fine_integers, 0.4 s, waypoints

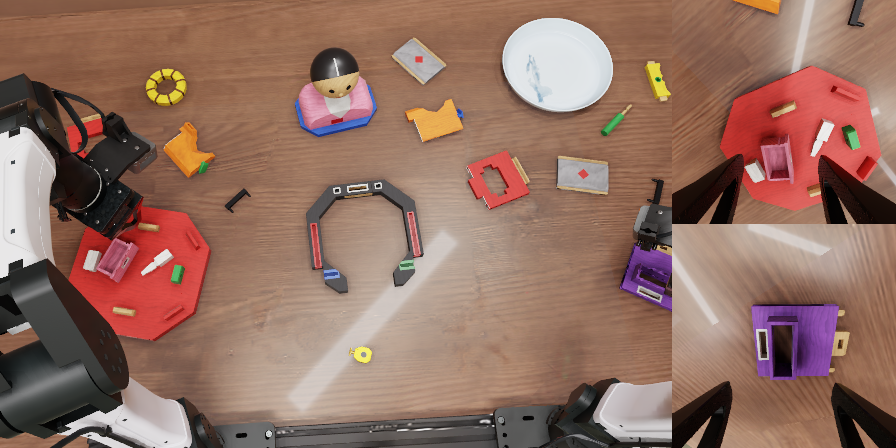R 200 -422 78, 1 -1 -100, 86 -50 1, 68. L 323 350 115, 7 -10 -99, -59 -80 4, 51. Camera 30 52 850, 33 0 -94, -6 -100 -2
20030,-42167,7843,27123,15580,12,6752,32286,34977,11548,29124,-9571,1509,5122

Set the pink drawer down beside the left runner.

19962,-42243,7529,27005,15779,14,6864,31141,38887,10357,30219,-6932,422,5232
